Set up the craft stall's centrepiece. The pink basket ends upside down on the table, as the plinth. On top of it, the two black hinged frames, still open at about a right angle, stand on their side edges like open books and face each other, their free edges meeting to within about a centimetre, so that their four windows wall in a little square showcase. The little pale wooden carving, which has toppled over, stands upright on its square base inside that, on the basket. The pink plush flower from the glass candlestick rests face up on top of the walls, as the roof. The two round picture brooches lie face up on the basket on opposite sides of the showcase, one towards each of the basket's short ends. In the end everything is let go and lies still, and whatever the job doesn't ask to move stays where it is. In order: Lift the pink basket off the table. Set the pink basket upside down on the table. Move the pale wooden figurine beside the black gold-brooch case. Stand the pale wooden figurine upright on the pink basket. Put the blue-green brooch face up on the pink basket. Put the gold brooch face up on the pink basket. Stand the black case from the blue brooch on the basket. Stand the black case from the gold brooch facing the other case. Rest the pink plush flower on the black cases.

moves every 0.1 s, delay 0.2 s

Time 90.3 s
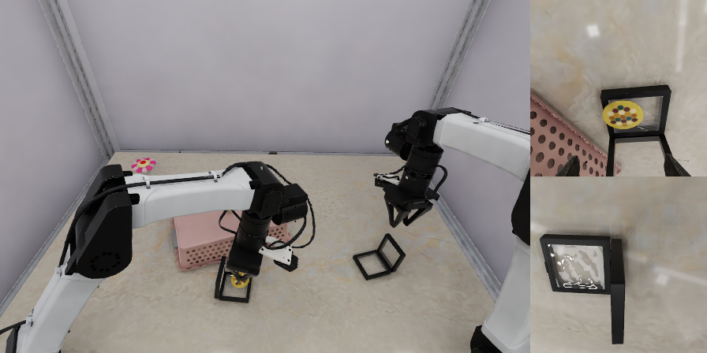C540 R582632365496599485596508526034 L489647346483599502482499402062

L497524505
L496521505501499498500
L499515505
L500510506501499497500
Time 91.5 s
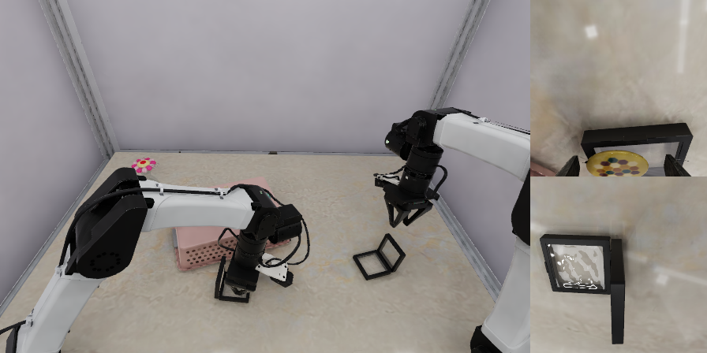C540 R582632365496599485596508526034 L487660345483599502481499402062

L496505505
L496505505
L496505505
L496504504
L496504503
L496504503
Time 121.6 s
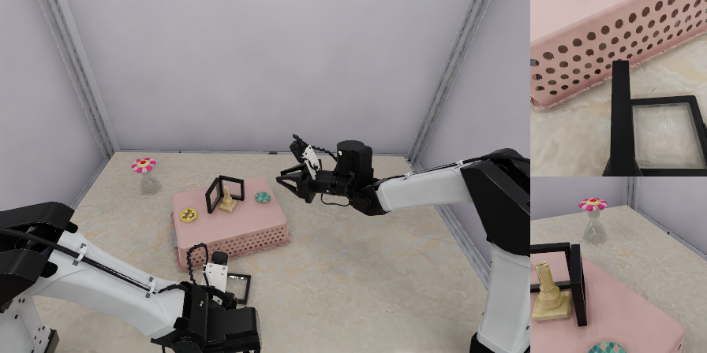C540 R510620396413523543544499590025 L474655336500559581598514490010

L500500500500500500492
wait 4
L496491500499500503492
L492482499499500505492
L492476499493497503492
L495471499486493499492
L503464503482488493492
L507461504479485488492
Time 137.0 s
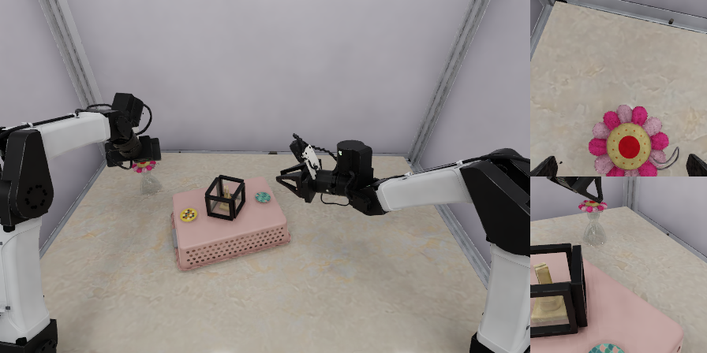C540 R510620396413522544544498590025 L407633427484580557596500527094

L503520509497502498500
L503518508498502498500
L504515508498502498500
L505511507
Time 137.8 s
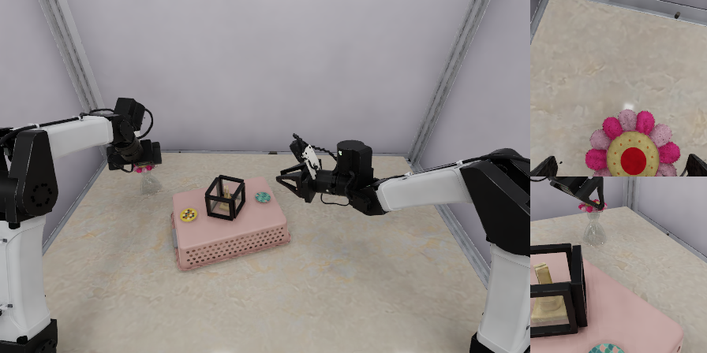C540 R510620396413522544544498590025 L406637428484581556596501527094

L504506503
L502501502
L501497502
L500497501
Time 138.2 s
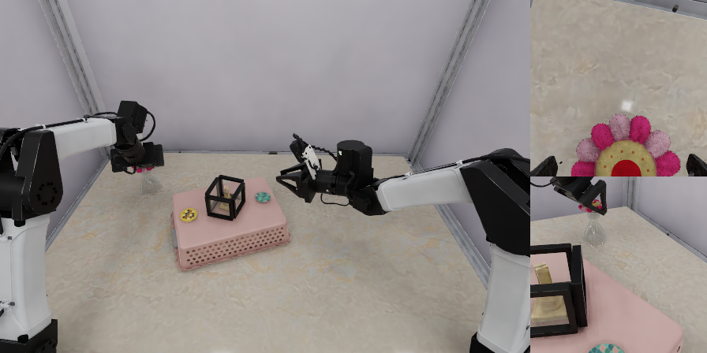C540 R510620396413522544544498590025 L408640429486583555597500525094

hold
hold
hold
hold
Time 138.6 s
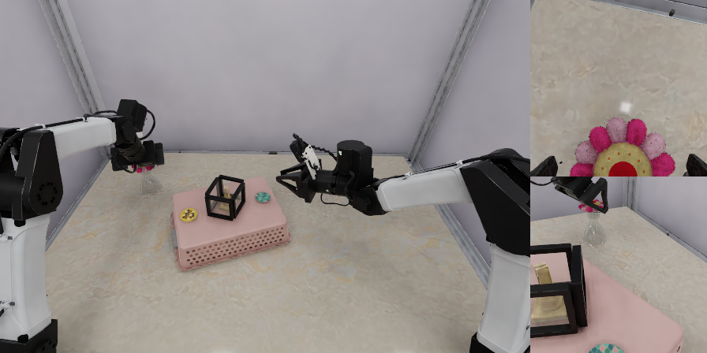C540 R510620396413522544544498590025 L408639429486582556597499525094

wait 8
L500501499500500500460
L500501499500500500460
L500501499500500500467
L500501499500500500487
L500501499500500500488
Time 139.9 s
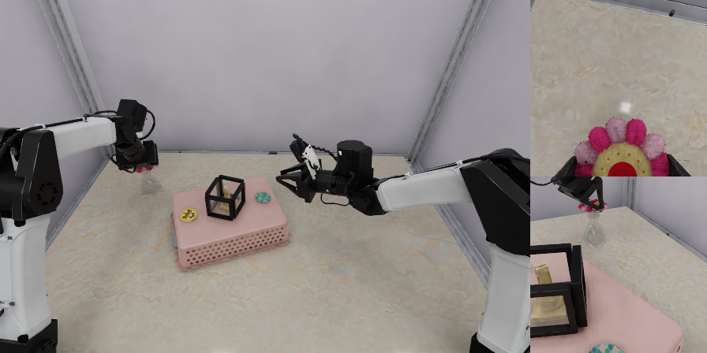C540 R510620396413522544544498590025 L408639429486582556597499525062

L500501499499500500488
L500501498
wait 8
L500494495497500501490
L499488490495500501490
L516476485496506501490
L533464481498512500490
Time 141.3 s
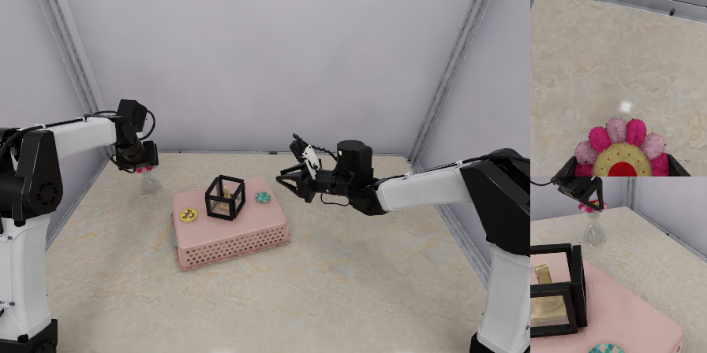C540 R510620396413522544544498590025 L408639429486582555597499525062

L544459478501515500490
L551455477503517499490
L552456478505517499490
L538469481503513499490
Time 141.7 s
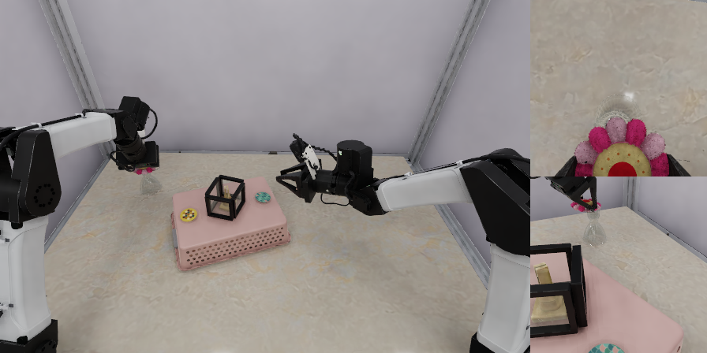C540 R510620396413522544544498590025 L413635424489585551598502518062

L534479479501512500490
L535485477499513500490
L541484473499514500490
L537481476501513499490
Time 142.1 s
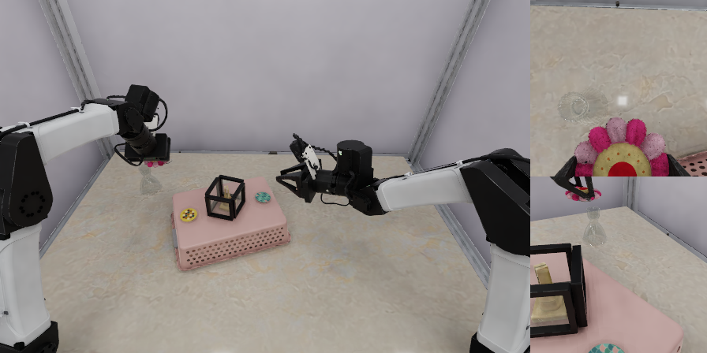C540 R510620396413522544544498590025 L424626419496584555600501505062

L538478476502513499490
L538478476502513499490
L541479474502514499490
L537483477501512499490
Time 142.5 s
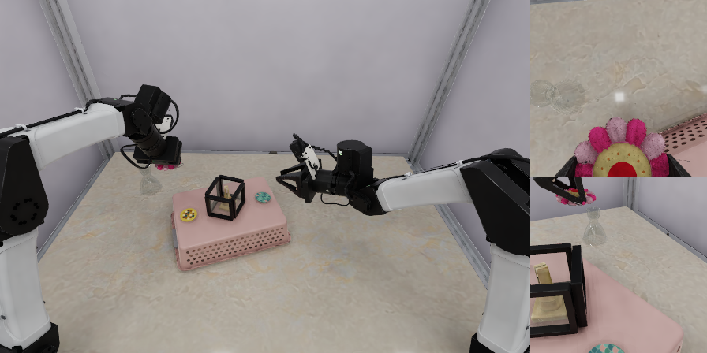C540 R510620396413522544544498590025 L434623412503584554600501493062

L537484476501512499490
L537484477502512499490
L539483476502513498490
L544481473503515498490
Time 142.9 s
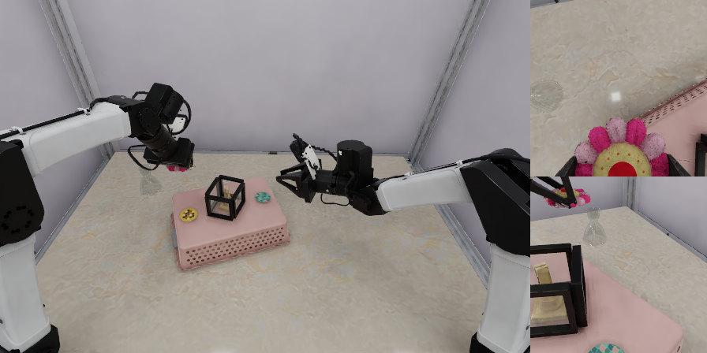C540 R510620396413522544544498590025 L445620406509584553598501482062

L545482472503515498490
L544484473502515498490
L544488473502515498490
L541491475502514498490
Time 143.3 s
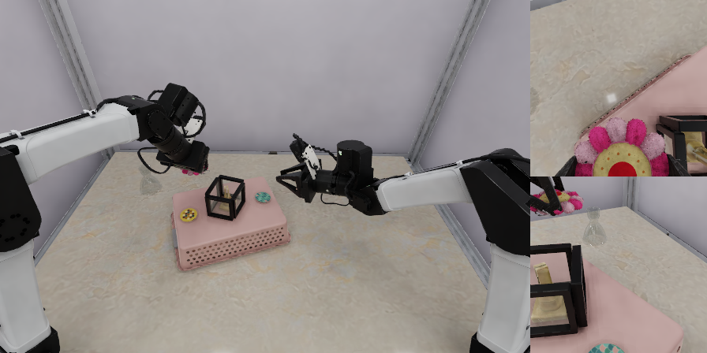C540 R510620396413522544544498590025 L457617400516584552595501469062

L537491479503512497490
L530491483503510497490
L524495487503508497490
L521496491504506496490
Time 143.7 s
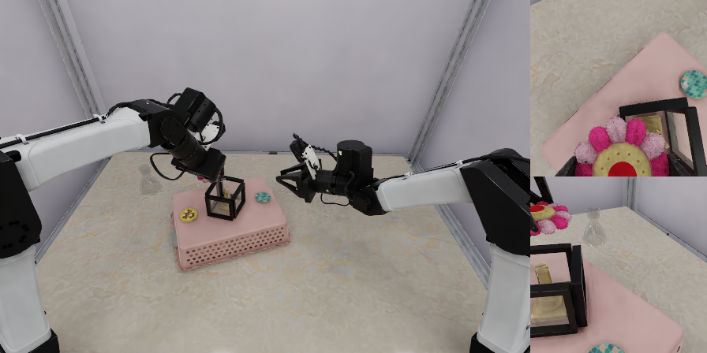C540 R510620396413522544544498590025 L468617393523584549590501457062

L519498493504505496490
L519496494505505496490
L518492496505505495490
L516490498505504495490
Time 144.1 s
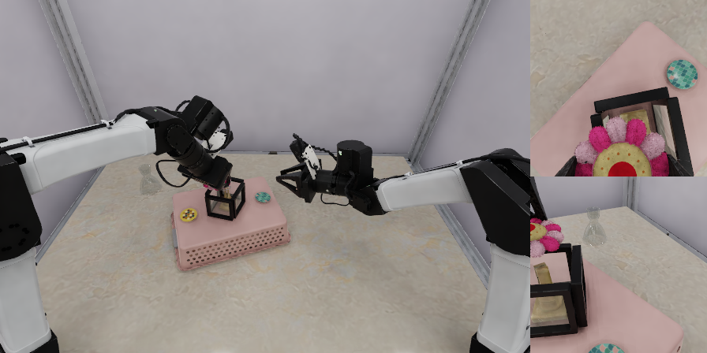C540 R510620396413522544544498590025 L471620390524585547588501453062

L513491498504503496490
L511493498504503496490
L509496496503503497490
L509495496503503497490
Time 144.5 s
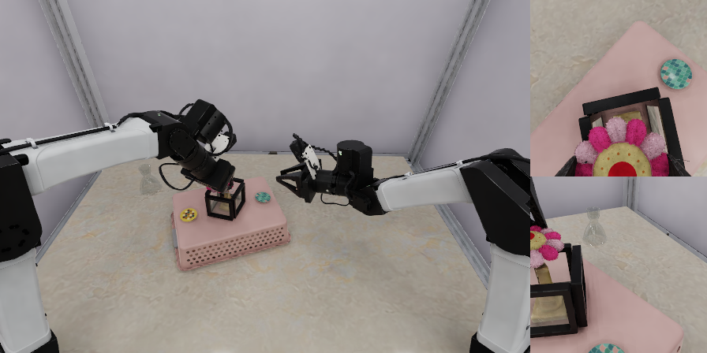C540 R510620396413522544544498590025 L473621389526584547588501452062

L509491497504502496490
L511487499504502496490
L510487499504502496490
L510486499504502496490
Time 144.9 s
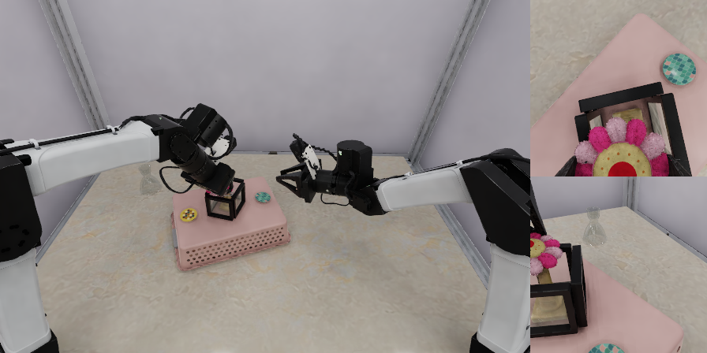C540 R510620396413522544544498590025 L472624389525585546587501451062

L510486499504502496490
L509487499504502496490
L507489500503502497490
L504493501502501498490
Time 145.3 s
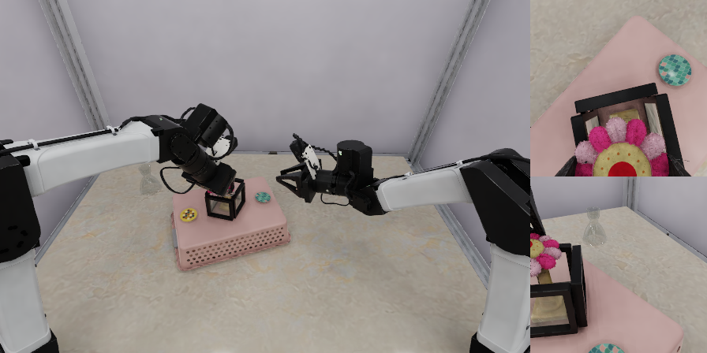C540 R510620396413522544544498590025 L474622388526584547587501450062

L501499502
hold
hold
hold
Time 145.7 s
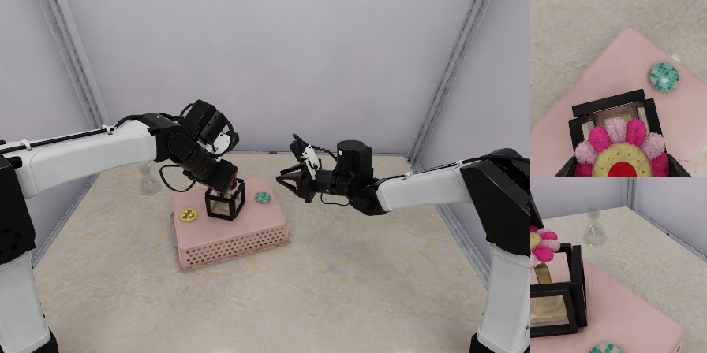C540 R510620396413522544544498590025 L475620388529582549586500450062

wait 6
L500503503501499499490
L500505505
L499507505
L498512503
L497515499
L495517496497499502490
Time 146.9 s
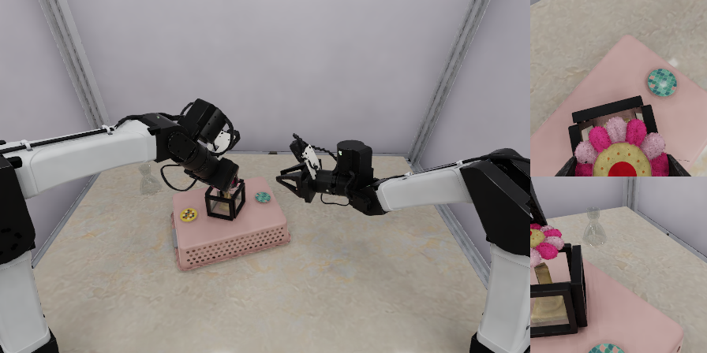C540 R510620396413522544544498590025 L476619389531581551586499449062

L496514496498500502490
L496510498
L496509498
L496509498
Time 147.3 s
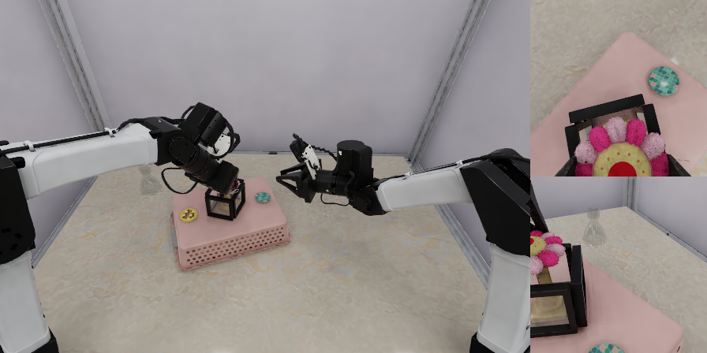C540 R510620396413522544544498590025 L476621389530581550586499449062

L497508498
L496508498
L497506498
L497503499
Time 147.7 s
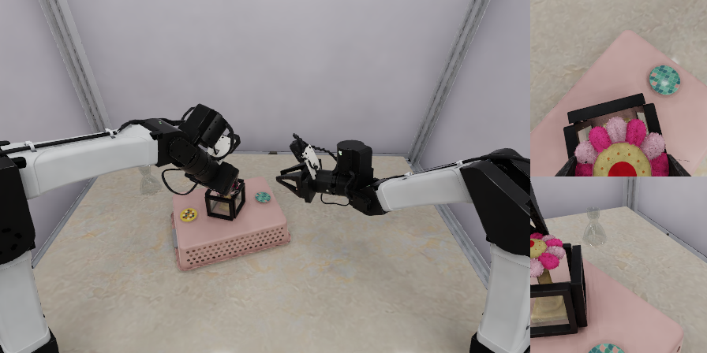C540 R510620396413522544544498590025 L476622389530581550586500449062

hold
hold
hold
hold
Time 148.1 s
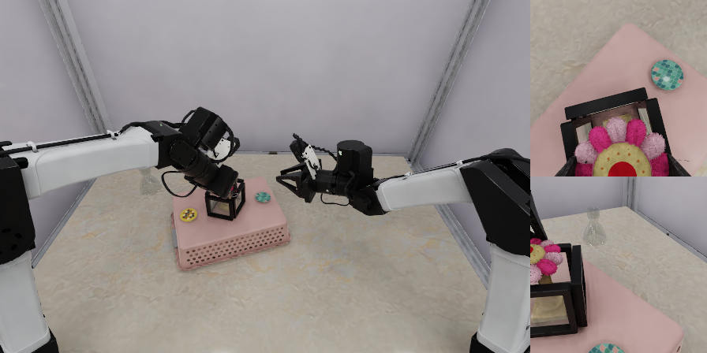C540 R510620396413522544544498590025 L475624388529582549586500449062

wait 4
L500499500500500499520
L500499500500500499520
L500499500500500500516
hold
L501498499
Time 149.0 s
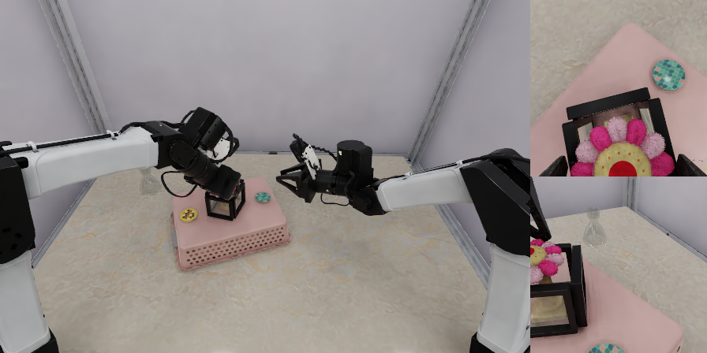C540 R510620396413522544544498590025 L475624388529582549586500449080

L501498499
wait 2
L497492494498500501500
L493487489496500503500
L496478491498500501500
L501468496501500499500
L496464490500500499500
L490464481498499502500
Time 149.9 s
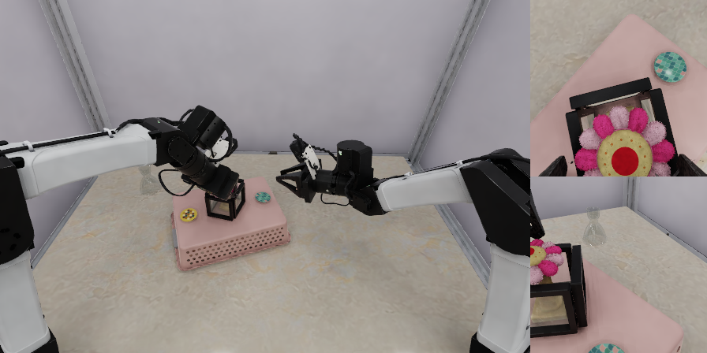C540 R510620396413522544544498590025 L473622387528584547586500449080

L484460473496499503500
L482454470496499503500
L491452478499500500500
L497455486503500497500
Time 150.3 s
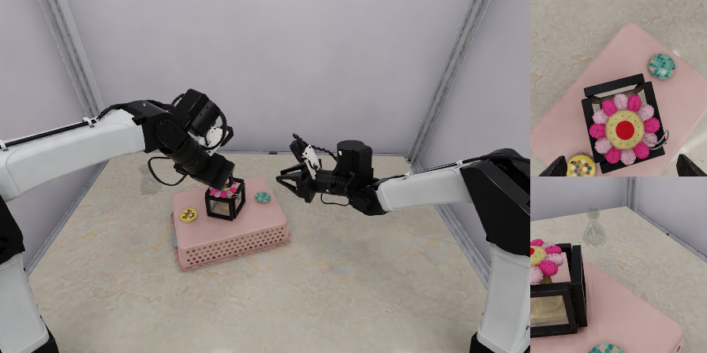C540 R510620396413522544544498590025 L471612384528584547586500449080

L501472492502499498500
L501488494
L501496496
L501498497
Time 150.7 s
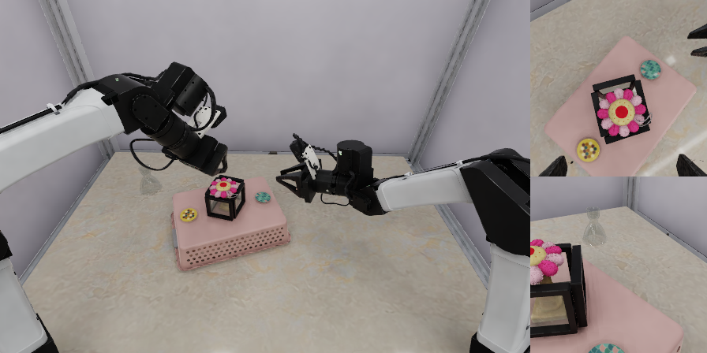C540 R510620396413522544544498590025 L470599380530582549585499448080

L502497498
L502497499
L502497500
hold
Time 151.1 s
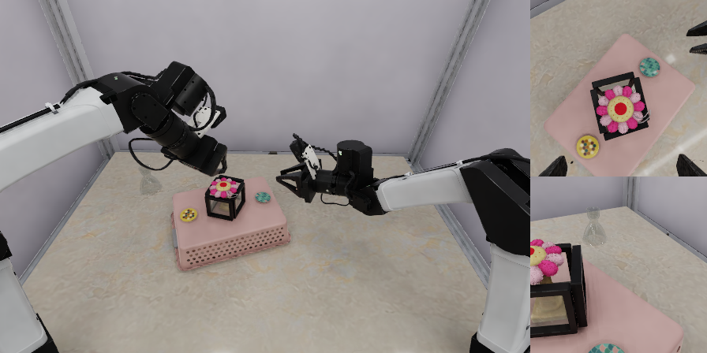C540 R510620396413522544544498590025 L470599379530582549586499448080

L500502501
L500504501
L501504501
L501504502
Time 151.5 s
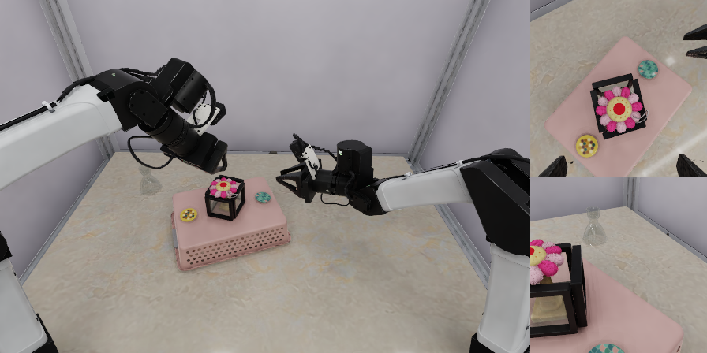C540 R510620396413522544544498590025 L470597379530582549586499449080

L501504502
L501503501
hold
hold
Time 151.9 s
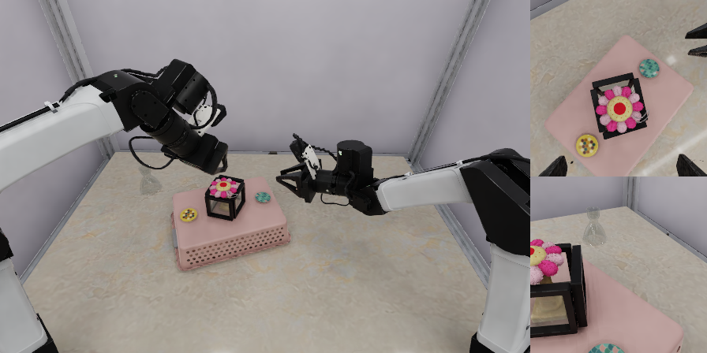C540 R510620396413522544544498590025 L470598379529582549586499450080

hold
hold
hold
hold
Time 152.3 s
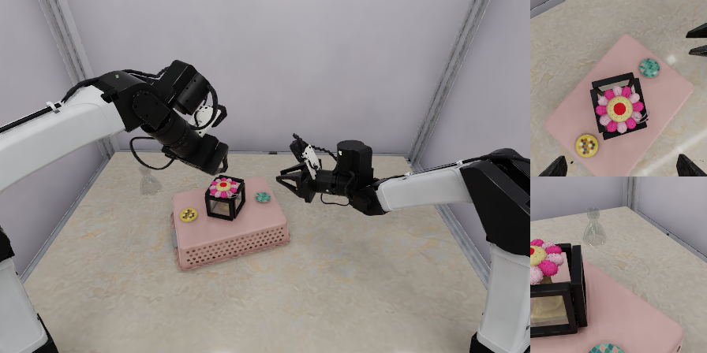C540 R510620396413522544544498590025 L470599379529582549586499450080

hold
hold
hold
hold
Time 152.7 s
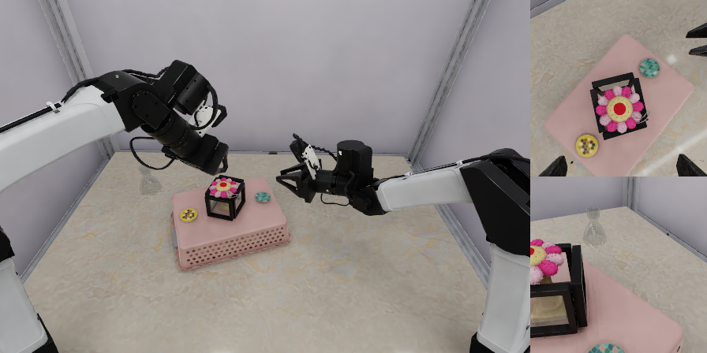C540 R510620396413522544544498590025 L470599379529582549586499450080

hold
hold
hold
hold
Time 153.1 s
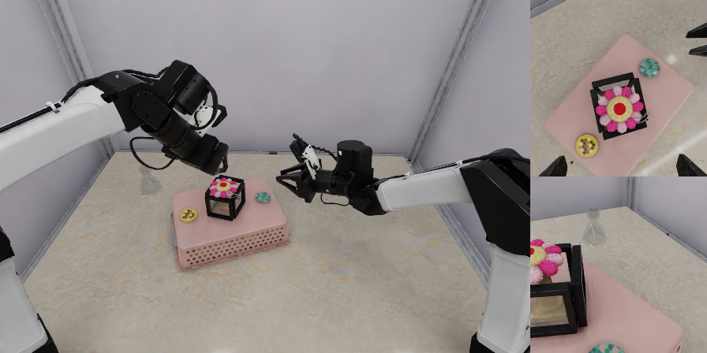C540 R510620396413522544544498590025 L470599379529582549586499450080

done
